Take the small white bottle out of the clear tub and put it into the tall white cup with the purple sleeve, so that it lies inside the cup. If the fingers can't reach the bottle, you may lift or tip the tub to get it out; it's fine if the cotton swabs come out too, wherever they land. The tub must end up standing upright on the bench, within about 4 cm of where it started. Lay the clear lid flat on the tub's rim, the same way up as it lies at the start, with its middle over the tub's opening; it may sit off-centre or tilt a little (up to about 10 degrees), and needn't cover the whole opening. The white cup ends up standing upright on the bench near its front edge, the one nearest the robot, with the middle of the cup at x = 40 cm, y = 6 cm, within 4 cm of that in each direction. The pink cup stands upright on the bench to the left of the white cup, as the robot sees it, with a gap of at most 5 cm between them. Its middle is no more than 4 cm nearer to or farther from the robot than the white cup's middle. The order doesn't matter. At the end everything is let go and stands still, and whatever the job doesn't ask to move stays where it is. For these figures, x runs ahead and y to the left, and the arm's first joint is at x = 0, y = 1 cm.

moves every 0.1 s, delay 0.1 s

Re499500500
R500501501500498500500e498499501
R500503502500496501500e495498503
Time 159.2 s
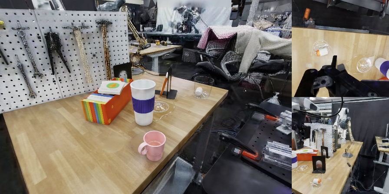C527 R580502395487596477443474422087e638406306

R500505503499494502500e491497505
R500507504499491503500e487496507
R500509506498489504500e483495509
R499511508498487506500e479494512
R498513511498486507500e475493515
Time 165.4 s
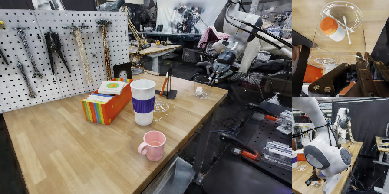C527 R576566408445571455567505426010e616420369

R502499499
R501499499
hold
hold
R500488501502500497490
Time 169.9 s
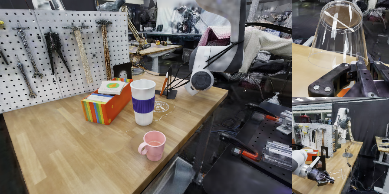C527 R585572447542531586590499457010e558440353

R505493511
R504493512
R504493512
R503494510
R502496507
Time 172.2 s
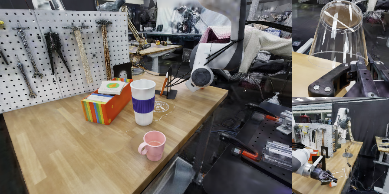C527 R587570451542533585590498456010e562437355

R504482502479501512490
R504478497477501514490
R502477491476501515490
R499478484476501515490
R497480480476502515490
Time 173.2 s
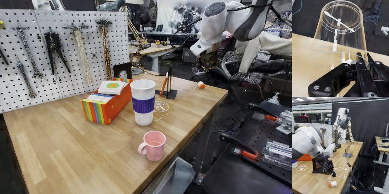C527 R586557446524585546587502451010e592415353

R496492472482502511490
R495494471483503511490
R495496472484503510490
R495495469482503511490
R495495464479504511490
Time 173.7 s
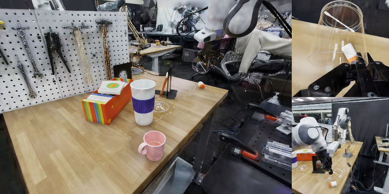C527 R584553441512595530585506448010e602410349

R493495458476505513490
R491495455475506515490
R488496453475506516490
R487497453475506516490
R485499455474506517490
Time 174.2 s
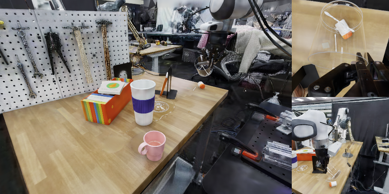C527 R583550429495600504581506441010e608407344

R483500457474506518490
R482504462474506519490
R482508465475506519490
R482515469475507520490
R483522473475507520490
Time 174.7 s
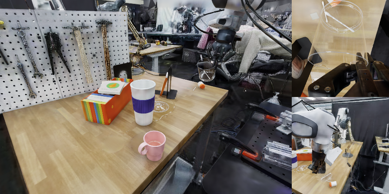C527 R581549416473594479575507434010e610407345

R484529476475507520490
R485533480476507520490
R487529487480505516490
R487527491483504513490e506525548
R487523493486504510490e508524542
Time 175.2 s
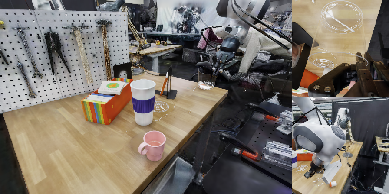C527 R580556410454581463570507429010e612412355

R485520493487504510490
R484516492489503509490
R484515493491503507490
R484515494492502505490
R484515494493502504490
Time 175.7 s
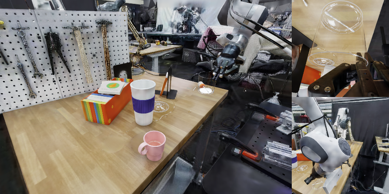C527 R581561409449575459568506427010e615416363

R484515494493502504490e509515521
R485514494493502504490e511514520
R487513495494502503490
R491513496494501502490
R491512495495501501490
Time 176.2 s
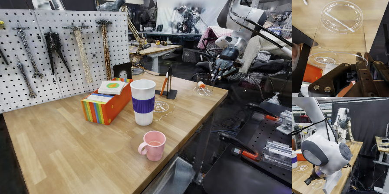C527 R579562409446573458567507426010e617417365

R491511495495500500490
R491511494495500500490
R491510494495500500490
R492510495495500500490
R495507497496501500490
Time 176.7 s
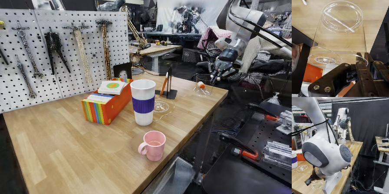C527 R577564408445571456567506426010e617419367

R497504499497501499490
hold
R500498500
R500498499
R500498498
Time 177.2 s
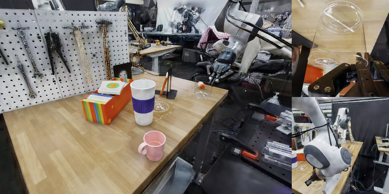C527 R576565408445571455566504425010e617420369

R500498498
R500498498
R500499498
R500499498
R500499498
R500499498
R500499498
R501499498
R501499498
R501499499
R502499499
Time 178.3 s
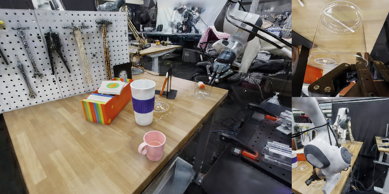C527 R576565408446571455567504426010e617420369

R501499499
R501499499500500501526
R501499499501500500526
R501499500501500500525
R500499500501500500516
R500499501501500500506
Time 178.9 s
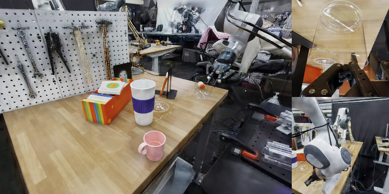C527 R576565407446570455567503425035e617420369

hold
hold
hold
hold
hold
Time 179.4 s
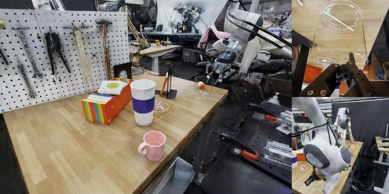C527 R576564407446571455567504425035e617419367

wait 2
R500486500
R500472500
R501465513502494499522
R503463525503489498522
R503471526502489497519
R503482535502487496510e505508511
R503492540502484495500e506516522
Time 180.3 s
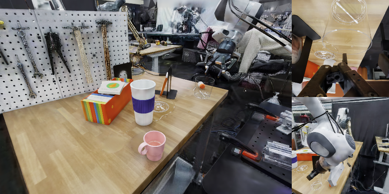C527 R578553414452575454575507434057e616417364

R502498536501486496500
R501506542501484497500
R502513546501482497500
R502515539500485498500
R500521541501484498500e507537541
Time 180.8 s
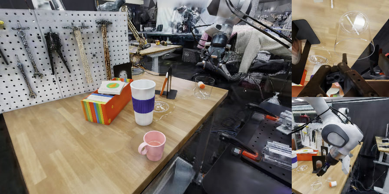C527 R580552427468581451588505452057e616421369

R500527542501482497500e507542543
R500525536501484498500
R499527536500486499500
R500527533500487499500
R501526531500488499500e510539532
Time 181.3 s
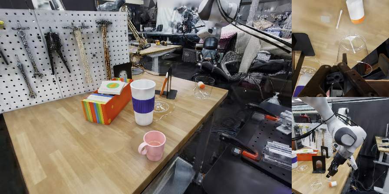C527 R581559439483585450596502470057e617429378

R500524527500488500500e512538529
R498519519499492501500
R498516517498495501500
R500515515498496501500
R499513514498496500500e515527517
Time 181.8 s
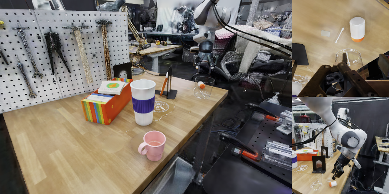C527 R582564445491587451598500482057e618436384

R499514513498496500500e517527517
R498514512498497501500
R499514512498498501500
R499514511498498501500
R498512508e512523513
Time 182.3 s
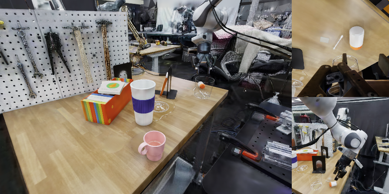C527 R582566449495588452599499489057e621440387

R497509506e511520511
R497508504497501501500
R498507503497503501500
R499507502497503501500
R498507502497503501500
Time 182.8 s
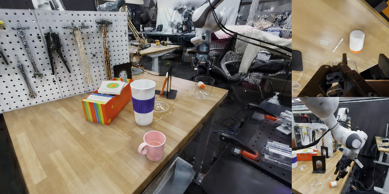C527 R582567450496588452600499491057e622443388

R499507502498502501500
R499505502
R499503501
hold
hold
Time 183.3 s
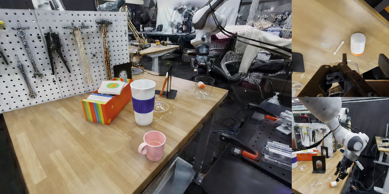C527 R582569450494587450599500489057e623446390

R500498499
R501498499
R501498499
R501499499
R501499499
R501499499
R501499499
R501499499
R501499499
R501499499
R501499499
R501499499
R501499498
R501500498
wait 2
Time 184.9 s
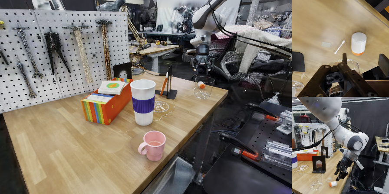C527 R581568450494587450599500489057e623445390

hold
hold
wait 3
R498510501500496500500
R498520502500492500500
R497532499500492501500
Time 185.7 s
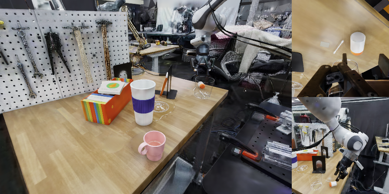C527 R582569450497587450600499491057e623446390

R496542497499493502500e508531514
R496542497500495503500e514531513
R497538497500498504500
R495526499500501504500
R495515501501502504500
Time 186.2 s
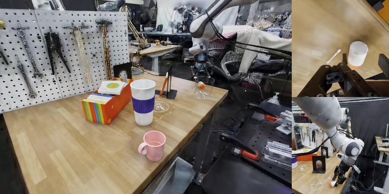C527 R583580446502586449600497499057e623451392

R494508503501502504500e518513503
R492505504501502503500e517511502
R492505503501502503500
R493505502500503503500
R494506502500503503460
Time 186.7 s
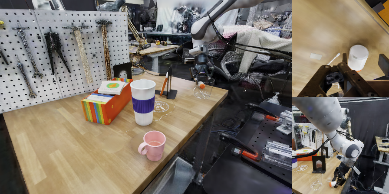C527 R583581446502587450600497499057e626453393

R495505502500502503460
R496504503500501502460
R497503504501501502460
R498501504501501501466
R499501503501500500470
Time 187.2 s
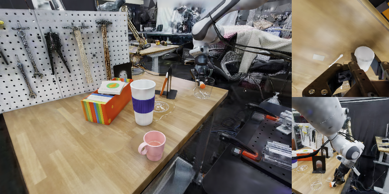C527 R582582446498586450600500497029e628454393

R499501502500500500470
R500501502500500500471
hold
hold
hold
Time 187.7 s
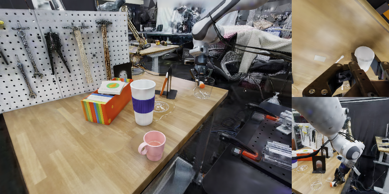C527 R582582447498587450600501497029e628453393

hold
R499487499500500499490
R497472499501501499490
R485453497503507496490
R475435494505512494490
R468422489507516492490
R467417484508518491490
R468419480509519490490
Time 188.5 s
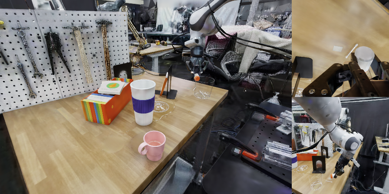C527 R570565450496590457599496483029e625445389

R470422479509520490490
R469428475509521489490
R467432472510522489490
R464441463511523489490
R463447456511524488490
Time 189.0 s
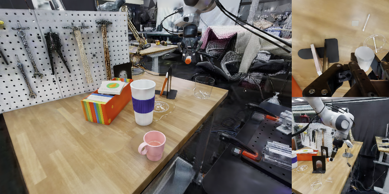C527 R554540446496595468590489458029e619428377

R469461451510522489490
R475472450510520490490
R480481451509518491490
R492488463507513493490
R493492463506512494490
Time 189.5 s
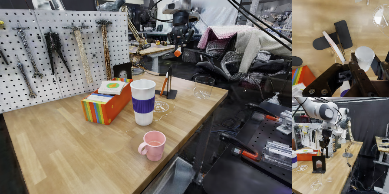C527 R540530432501598479578486439029e611416363

R491494461506513495490
R486495456507515494490
R491494463506511495490
R490494462506511495490
R490493461507512495490
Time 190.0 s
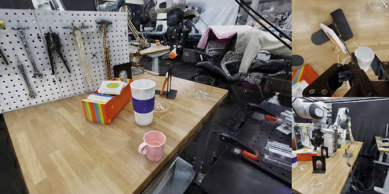C527 R532530420504599484569485429029e606412355

R487494458507514494490
R492494465506511495490
R491494464507512495490
R490494464507513495490
R487495460508514494490
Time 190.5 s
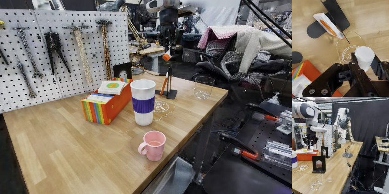C527 R524530408508599488558486420029e603410349

R492495468507511495490
R491495468508511495490
R491496468508512494490
R488496465509513493490
R494497473508510494490
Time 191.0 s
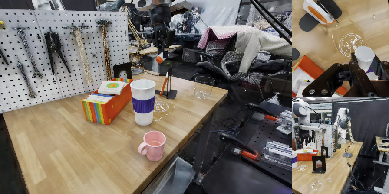C527 R515529395511599492545488412029e599409344

R493496471508510493490
R493496470508511493490
R490496466509512492490
R494496472507510493490
R492496471506510493490
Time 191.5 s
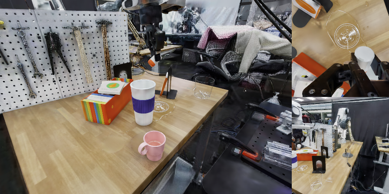C527 R507529383515599498534493406029e596409342

R492496474506510493490
R491496476505510493490
R491496477504509493490
R494496482503508494490e489503499
R496496487503507494490e490503499
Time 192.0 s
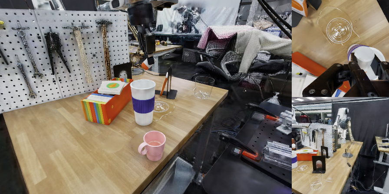C527 R502529373520598501523496403029e592410342

R498496491503506495490
R500496493503505495490
R501496494503504495490
R502496495503504495490
R502496495503504496490
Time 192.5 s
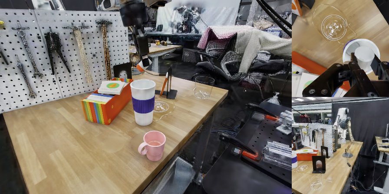C527 R498529368522598502518498402029e590411343

R503496495503504496490
R504496497503503496490
R506496500503502496490
R507496502502501496490
R508496503502501496490
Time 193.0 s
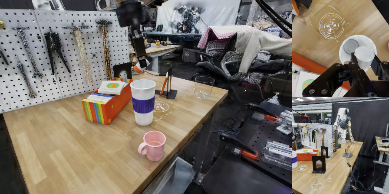C527 R497529366523597502516499401029e588412343

R508496504502501496490
R508495503502501497490
R507496502501501498490
R505497501
R504497501
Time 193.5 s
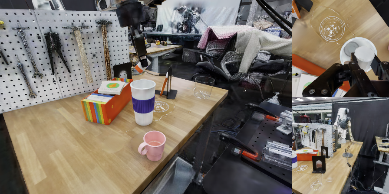C527 R498529367525597503515499401029e588412343

R503497501
R502497500
R502497500
R502498499
R502499499
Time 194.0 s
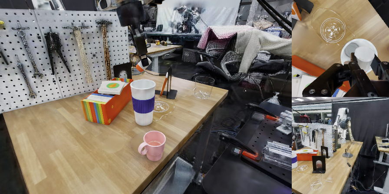C527 R499528367525597504515500401029e588412343

R502500499
R502501498
R502502498
R501502498
R501501499
